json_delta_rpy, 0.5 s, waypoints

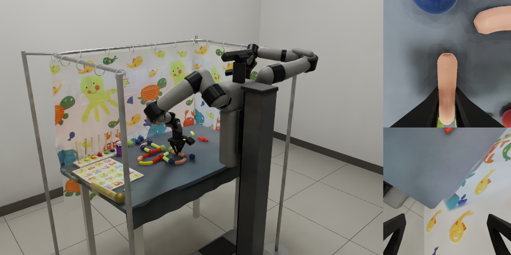R 198 -251 360, 29 1 -96, 62 -76 18, 89. L 343 92 24, 0 -1 -100, -26 97 -1, 17. Camera -1063 1170 821, 72 -60 -34, -64 -77 0

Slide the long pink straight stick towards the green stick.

{"left": {"position": {"x": 0.6, "y": 0.0, "z": -6.4}, "rotation": {"roll": 0.0, "pitch": -0.1, "yaw": -0.2}, "grip": 0.03}}
